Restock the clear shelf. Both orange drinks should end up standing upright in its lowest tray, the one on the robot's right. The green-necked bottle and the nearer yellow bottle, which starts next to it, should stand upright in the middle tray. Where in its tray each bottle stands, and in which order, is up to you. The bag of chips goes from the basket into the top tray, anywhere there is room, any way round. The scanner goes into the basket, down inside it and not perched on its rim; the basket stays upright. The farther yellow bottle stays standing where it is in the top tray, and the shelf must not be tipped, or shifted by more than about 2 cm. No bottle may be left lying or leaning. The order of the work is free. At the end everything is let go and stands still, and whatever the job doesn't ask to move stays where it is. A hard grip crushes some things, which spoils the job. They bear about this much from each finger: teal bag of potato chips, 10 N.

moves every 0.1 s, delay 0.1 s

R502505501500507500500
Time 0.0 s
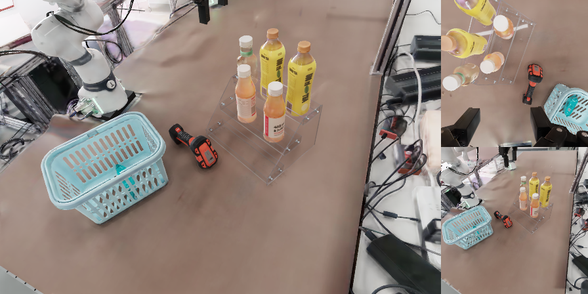C549 R483572411492599507448502415064e386520459

R504510503499514500500
R506514504499517500500
R506514505499518500500
R505513505499519500500
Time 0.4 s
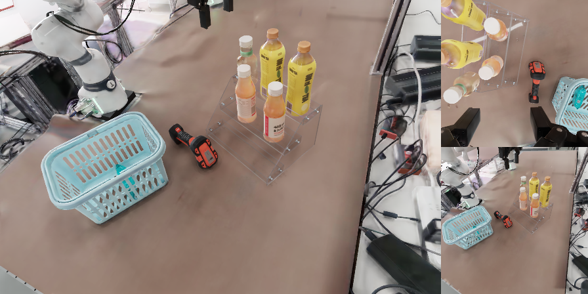C549 R486577412493599508428500431064e385519460

R505513504498518499500
R505513505498518499500
R505513505499518500500
R505513504499518500500
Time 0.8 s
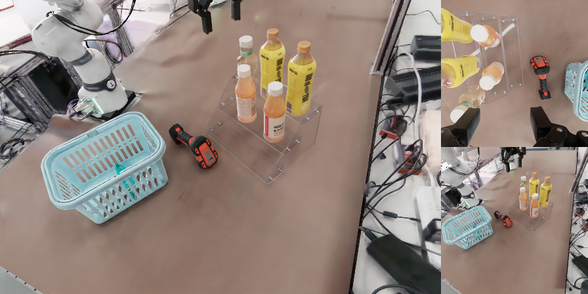C549 R488583414495600507412499453064e384519461

R507514504499518500500
R506514505499519500500
R505513505499519500500
R505512503498518499500
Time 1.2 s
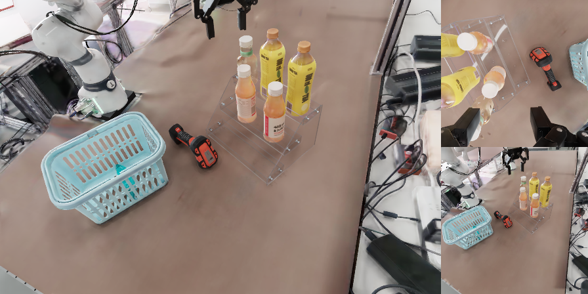C549 R490588415496600507403498476064e384519461

R505513504498518499500
R505513505499518500500
R505514504499518500500
R506513503499518500500
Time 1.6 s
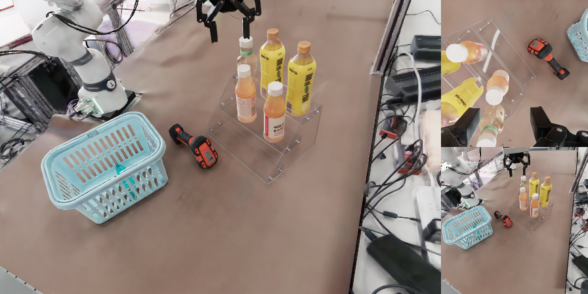C549 R492593417498600506400498504064e384519462

R506514504498518500500
R506513504498518500500
R506513504498518500500
R505514503499519500500
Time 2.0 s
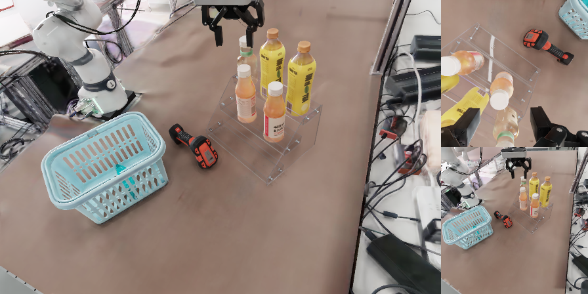C549 R495599419499600504406498534064e385519462

R506514503499518500500
R506514503498518500500
R506513503498518500500
R503507502499510500500
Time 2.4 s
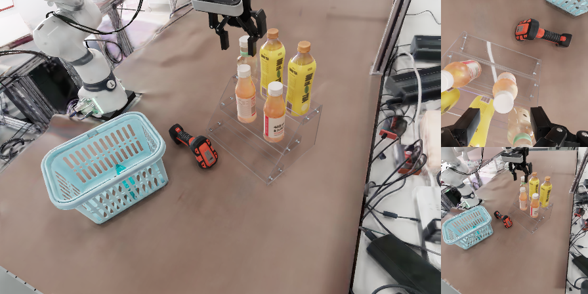C549 R497605420499600502418498557064e386519462

R503506501499508499500
R503506501499511500500
R503509503499511500500
R503506502499507500500
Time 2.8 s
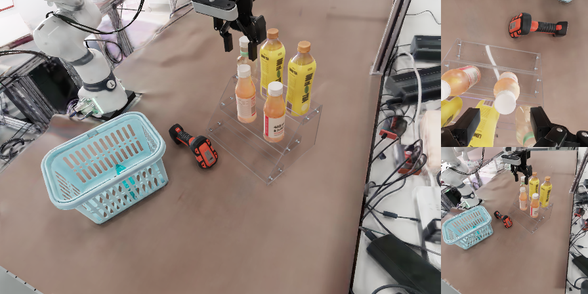C549 R498608421500600502426499568064e386519463

R503504500499506499500
R502505500499508500500
R503507501499509500500
R503507501499508500500
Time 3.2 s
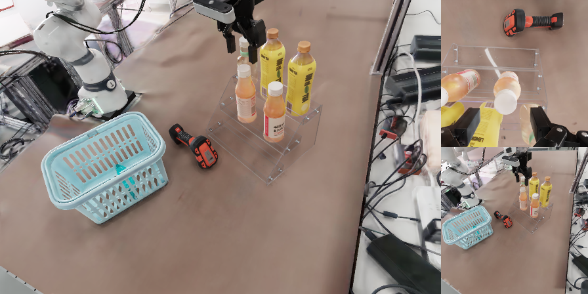C549 R499610422500600501435499576064e387520463

R502503500499504500500
hold
hold
hold
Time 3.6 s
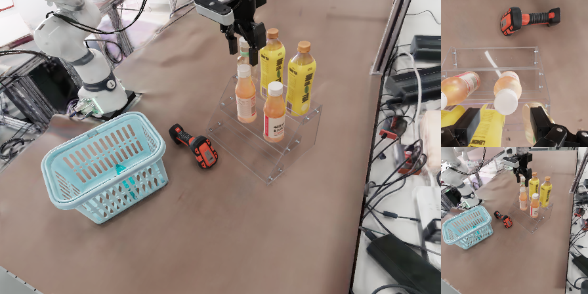C549 R499610422500600500436500577064e388520463

hold
R500510500
R499520500
R500527499
R501525499
R501512499500500499460
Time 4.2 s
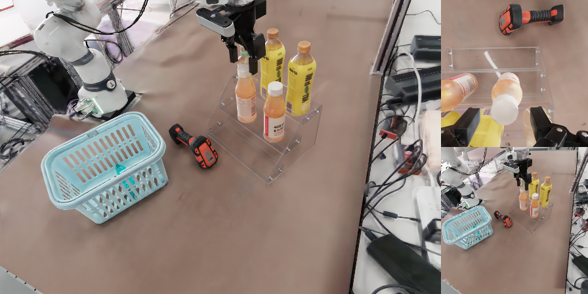C549 R499620421500600500436500577063e389520462

R500503500500500499460
R500498500500500500460
R499500501501499500460
R500501501501499500460
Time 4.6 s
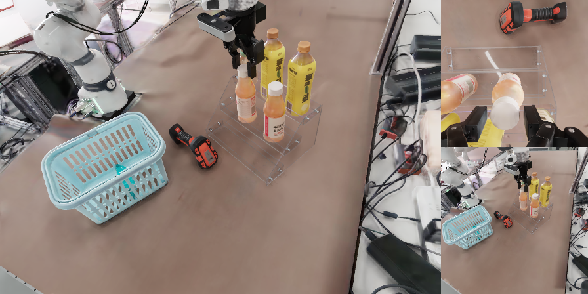C549 R499620421500600500436500577040e389521462

R500501500500500500460
R500490500500500500461
R500480500500500500461
R500467500500500500461
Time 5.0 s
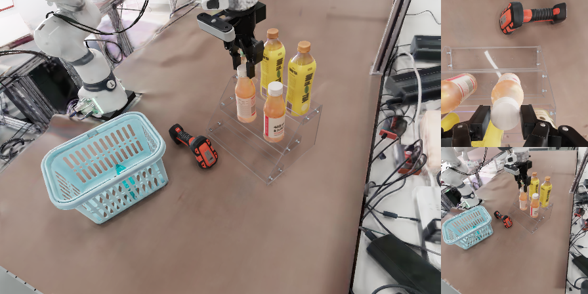C549 R499618421500600500436500577039e388520462

R500463501
R500479501
R500494500
R500502500
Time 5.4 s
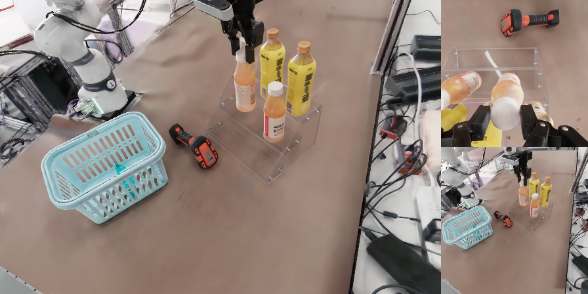C549 R499609422499600500436499577039e387520463

R502499499
R501496499
R500497500
R500497500
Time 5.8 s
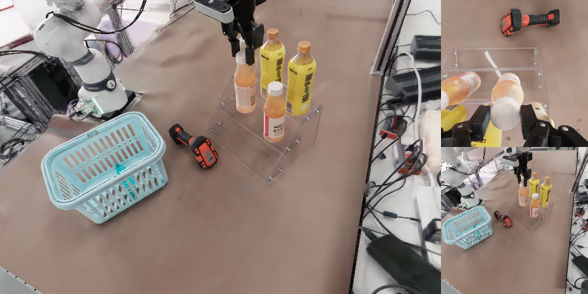C549 R499609421500600500436500577039e387520463

R500497500
R500497500
R500497500
R500497500
R500498500
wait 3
R490499491
R480499483
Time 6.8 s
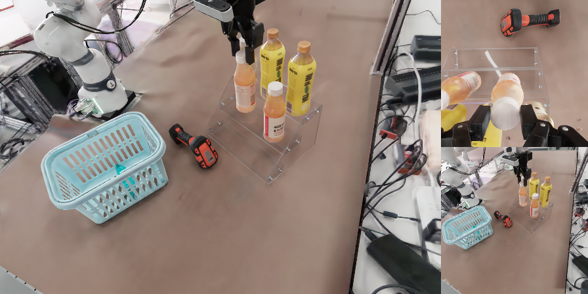C549 R497608419500600500436500577039e385519463

R472499477
R473499479
R478507483
R480513484
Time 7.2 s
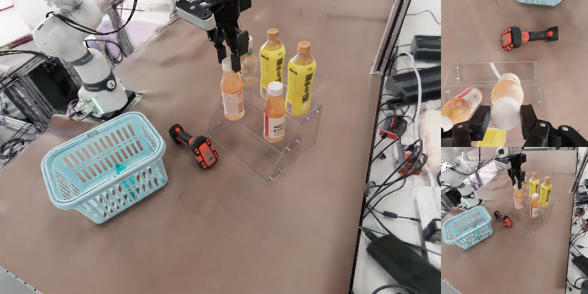C549 R486609411499600500436500577039e381517463

R490525492
R500532499
R505536504
R504535502
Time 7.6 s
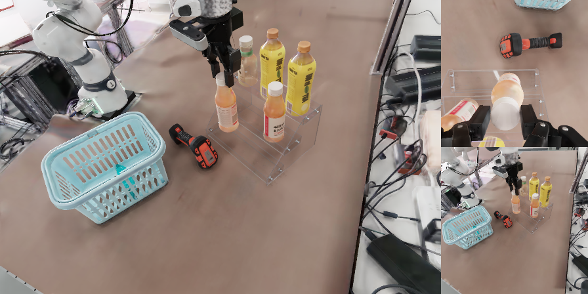C549 R484623410499600500436500577039e381518462

R502519500
R501515500
R501516500
R501522501
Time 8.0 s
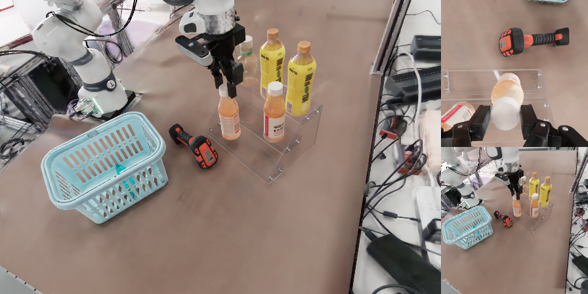C549 R484629410499600500436500577039e383519461

R502516500
R502508500
R501507501
R501510501
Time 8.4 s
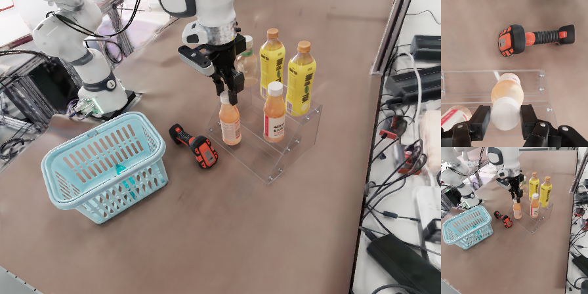C549 R485634410500600500436500577039e385519460

R501510500
R501507500
R501506500
R501508500
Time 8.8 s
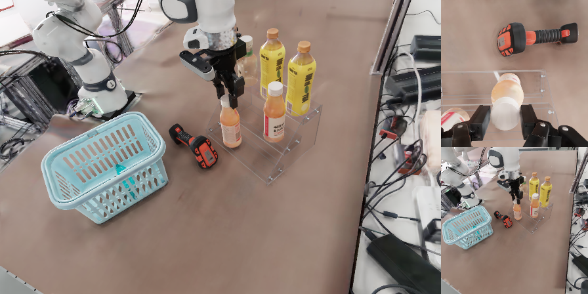C549 R485638410500600500436500577039e386520460

R501507500
R501503500500500499525
R500501501500500500525
R500501501500500500525
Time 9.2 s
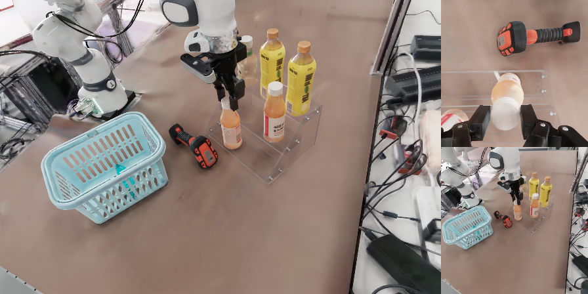C549 R485639410500600500436500577043e387520459

R499501501501500500520
R499502500501500500514
R499502500500500500507
R499503501
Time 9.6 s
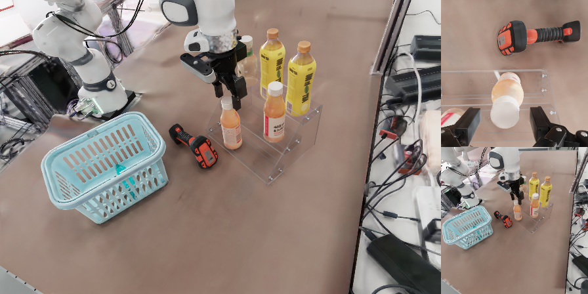C549 R485639410500600500436500577064e387520459

R499503501
R499503501
R499502500
R499502500
R499502500
R499503500
R499503500
R499502500
R500502500
R500502500
R500488500
R500474500
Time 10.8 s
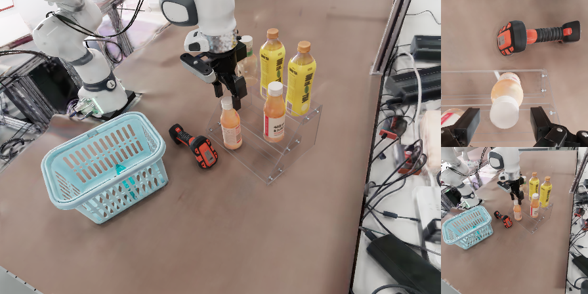C549 R485636410501600500436501577064e386520460

R508459497
R517456494
R530463488
R536469486
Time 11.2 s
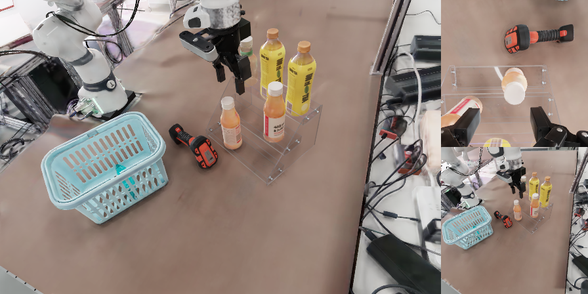C549 R492619407501600500436501577064e387521459

R540472485
R540470486
R538470487
R537472487
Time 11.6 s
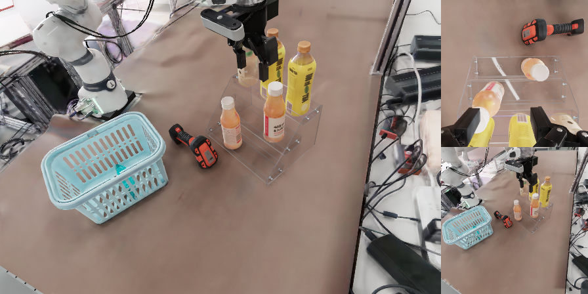C549 R510605400501600499436501577064e401529454

R530489490
R522502493
R515510496
R508509498
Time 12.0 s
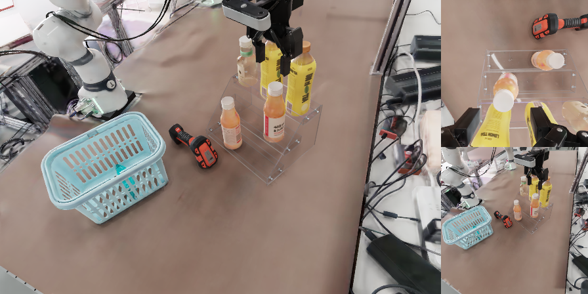C549 R518605397500600500436500577064e409537450

R503509501
R500510501
R501510501
R501509501
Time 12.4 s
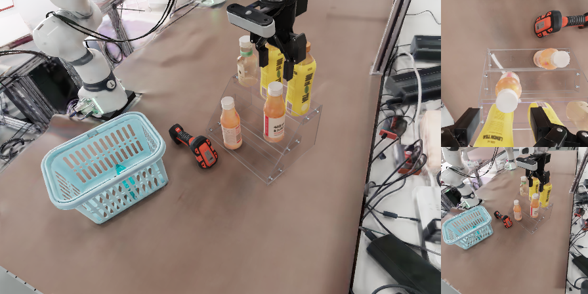C549 R518608397500600500436500577064e410538450

R501509501
R501509501
R501507501
R501504501
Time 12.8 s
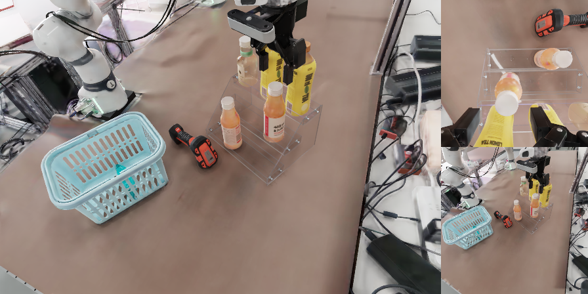C549 R518610397500600500436500577064e410538450

R501502501
R501502501
hold
hold
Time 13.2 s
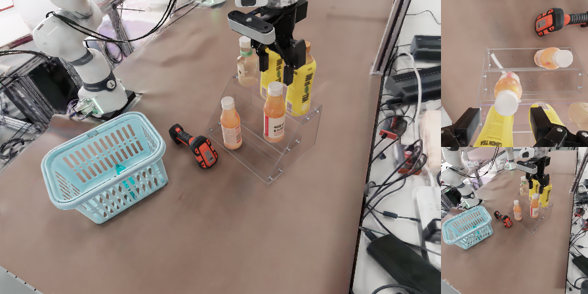C549 R519611398500600500436500577064e410538450

hold
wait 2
R500510500
R500519500
R500525500
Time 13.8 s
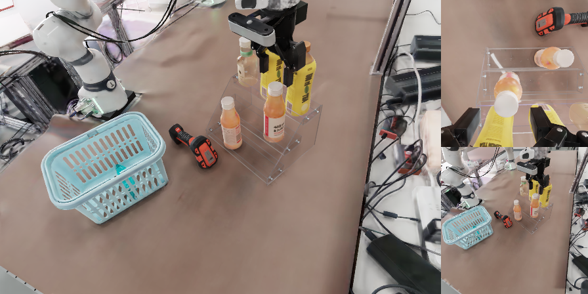C549 R519616398500600500436500577064e410538450

R500523500
R499511501500500500460
R499503500500500500460
R500498500500500500460
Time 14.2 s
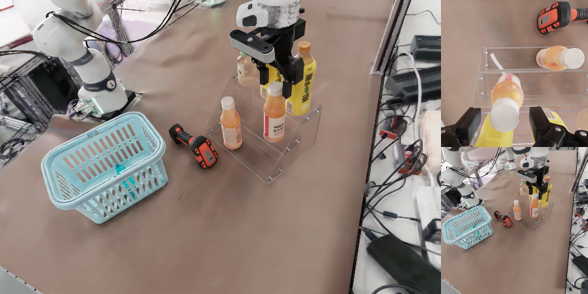C549 R519621397500600500436500577051e410538450

R499499500501500500460
R499500501501500500460
R499500500500500500460
R499489501500500500461
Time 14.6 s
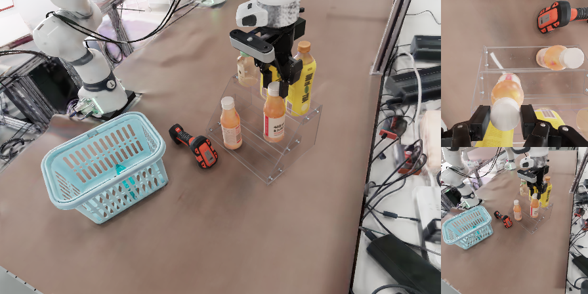C549 R519620397500600500436500577039e410538450

R499479500500500500461
R499466500500500501461
R499462500
R500478500
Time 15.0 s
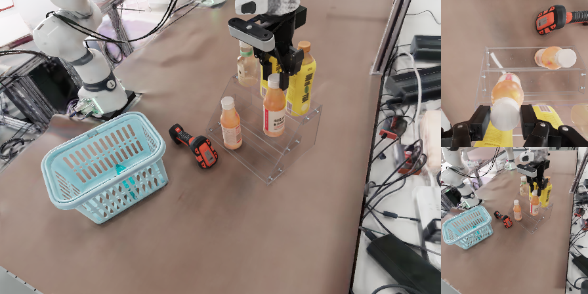C549 R518609398500600501436499577039e410538450

R501494499
R500502499
hold
R499495500
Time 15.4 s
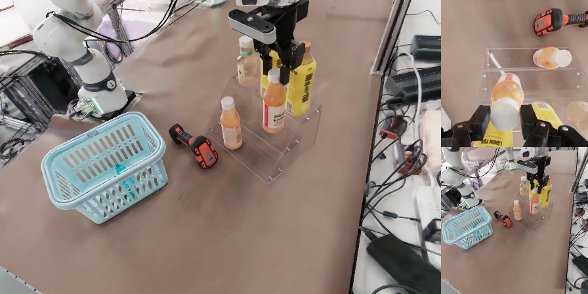C549 R519610397500600501436499577039e411539449

R499496500
R499497500
R499496500
R500496500
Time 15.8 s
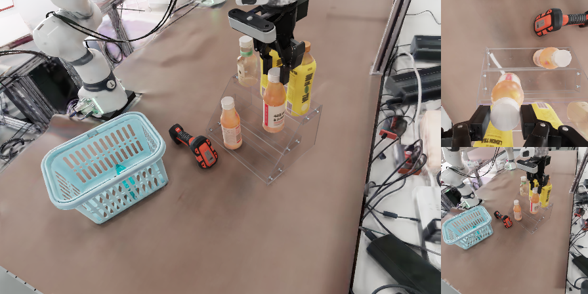C549 R518609397499600501436499577039e409537449

R500496500
R499496500
R499496500
R499496500
R489496492
R480496483
R472497477
R473498478
R477505484
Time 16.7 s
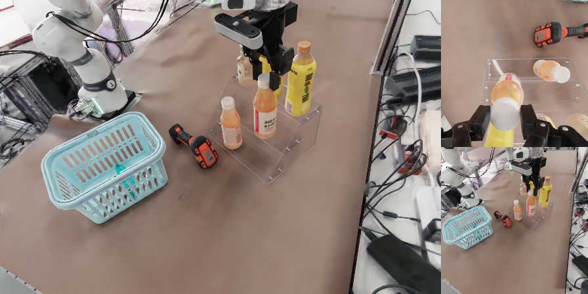C549 R509609389499600500436499577039e406535449

R480511485
R490524492
R499531499
R505534504
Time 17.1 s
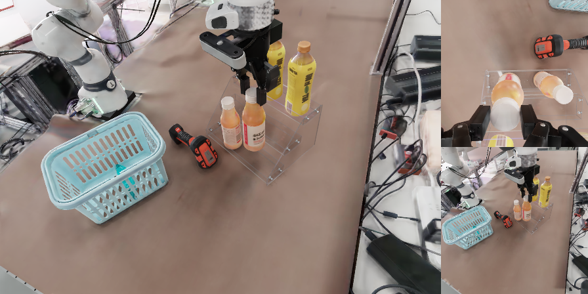C549 R504618385499600501436499577039e403532448

R504532503
R501516500
R501513500
R501513500
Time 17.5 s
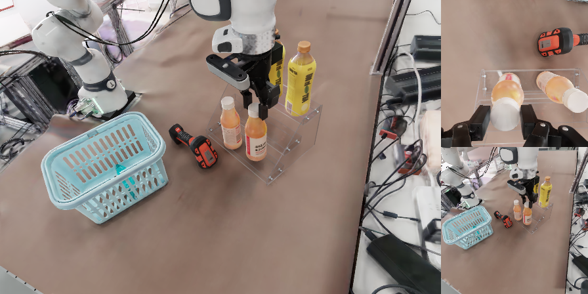C549 R504628386499600500436499577039e404534448

R501520501
R502514500
R502507500
R501504501
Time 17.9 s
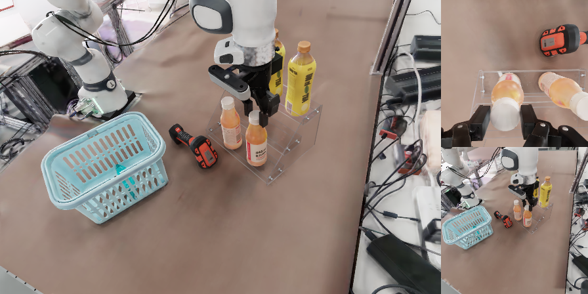C549 R505634386499600500436499577039e405535447

R500508501
R501508500
R502506500
R502504500
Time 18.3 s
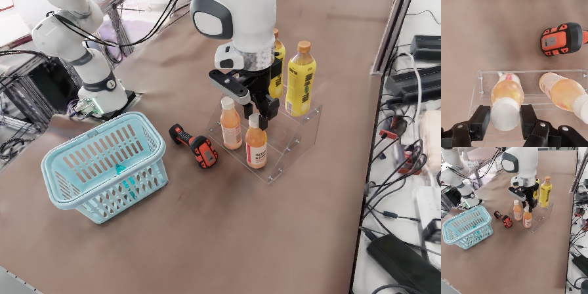C549 R504638386499600500436499577039e406535447

R501505501
R501504501
R501501500500500499525
R501500500500500499525
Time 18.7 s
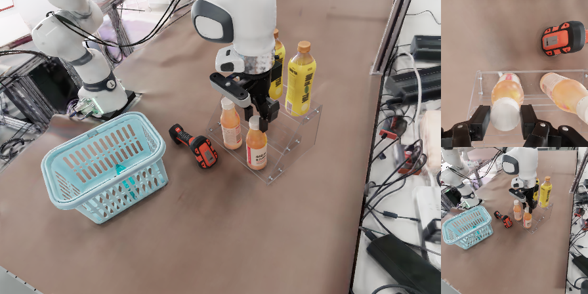C549 R505639386499600500436499577039e406536447

R501500500500500499525
R499500501500499500520
R499501501500499500514
R499501501500500500507
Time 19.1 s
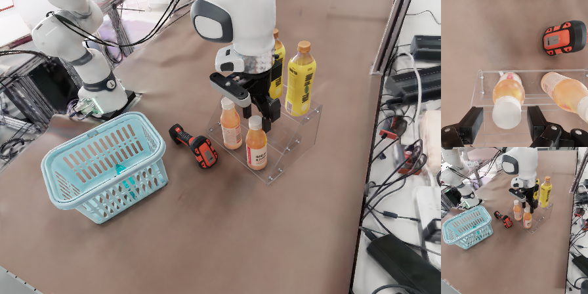C549 R505639386500600500436500577063e406535447

hold
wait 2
R500486502
R501471503
R505455515
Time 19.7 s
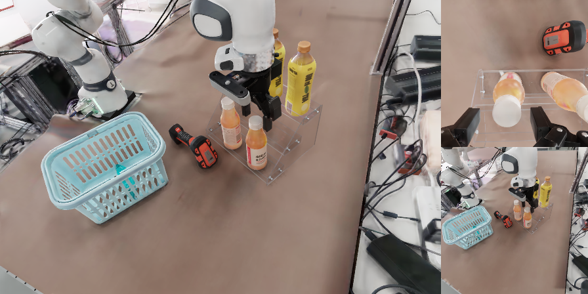C549 R505634387501600500436501577064e405534448

R509453524
R513455531
R513456529
R512455527
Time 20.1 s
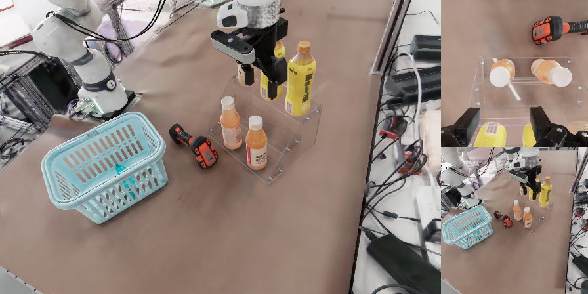C549 R510614398501600500436501577064e403531453

R512455528
R512455529
R512456529
R512455528
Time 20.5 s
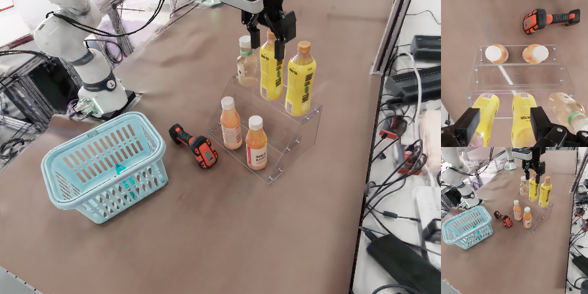C549 R516592412501600500436501577064e405531456

R513456528
R512471524
R509486518
R507497512
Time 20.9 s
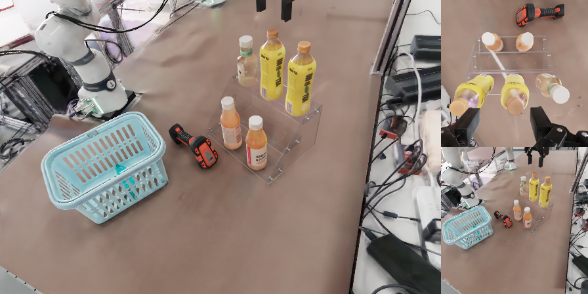C549 R520581422501600500436500577064e408534458

R503497506
R500503502
R500510499
R500512499
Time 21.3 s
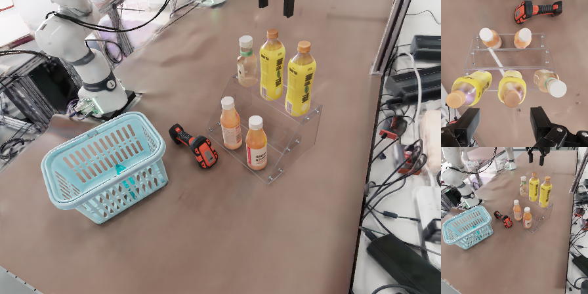C549 R521583423500600500436500577064e410535458

R500508500
R499506501
R500507501
R500508501
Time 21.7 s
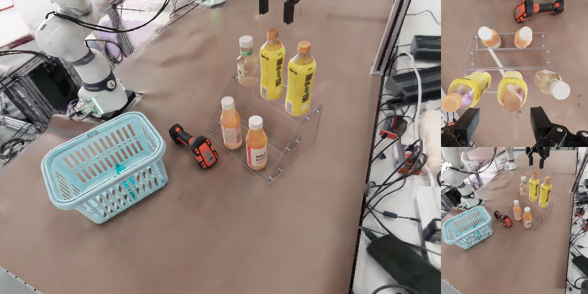C549 R521586423500600500436500577064e409534458

R500506500
R499503500
hold
hold
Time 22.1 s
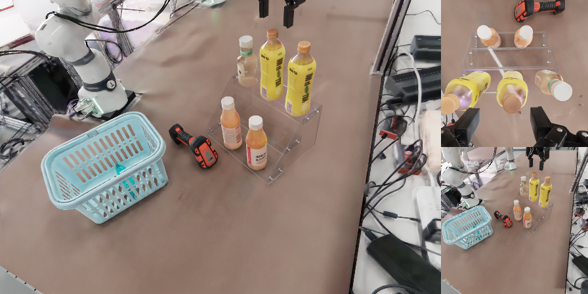C549 R521587424500600500436500577064e408533459

hold
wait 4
R498508503
R496516507
R496523505
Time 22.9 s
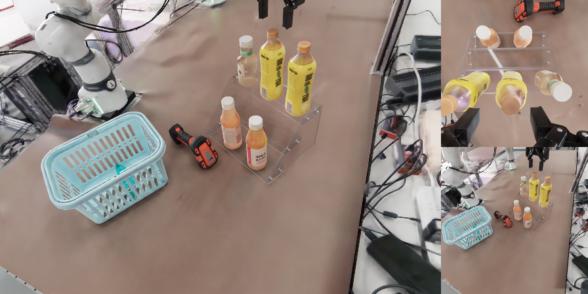C549 R520590425500600500436500577064e407532459

R498524502
R500514499500500500460
R500504499500500500460
R500497500500500500460
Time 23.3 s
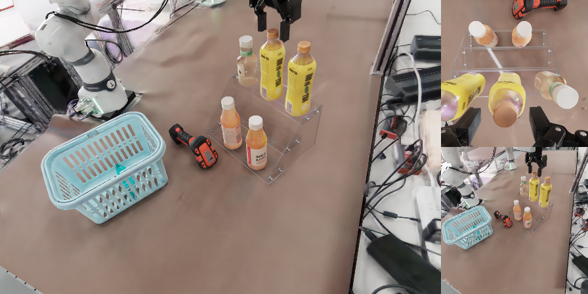C549 R520596425500600500436500577051e405530460

R499499500500500500460
R500501500500500500460
R500500499500500500460
R500500500500500500466
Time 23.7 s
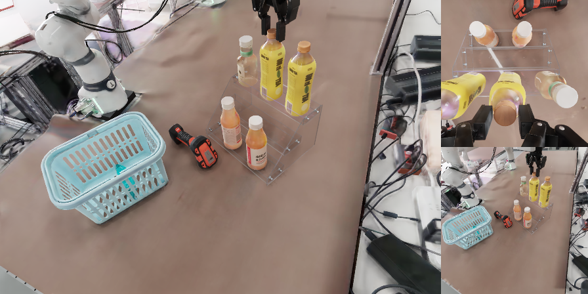C549 R520596425500600500436500577031e405530460

R500500500500500500469
R500489500500500500469
R500479500500500500469
R500467499
